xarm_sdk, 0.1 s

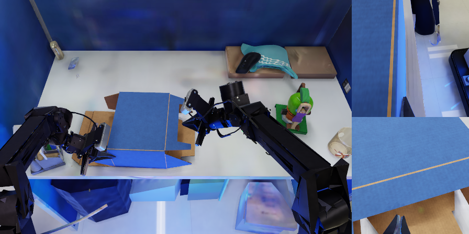R 455 -53 149, 29 76 -59, 93 -36 -1, 0. L 390 173 90, -8 -81 -58, -99 11 0, 2. Camera -6 3 854, 57 -3 -82, -6 -100 0
right.set_servo_cartesian([455.2, -52.7, 148.8, -178.7, -54.2, 67.7])
right.set_gripper_position(0)
left.set_servo_cartesian([390.3, 172.6, 90.1, -179.8, -54.4, -96.3])
left.set_gripper_position(24)

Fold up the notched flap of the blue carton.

right.set_servo_cartesian([456.6, -51.7, 153.8, -179.2, -55.0, 68.4])
left.set_servo_cartesian([390.2, 172.7, 90.1, -179.7, -54.4, -96.4])
left.set_gripper_position(0)
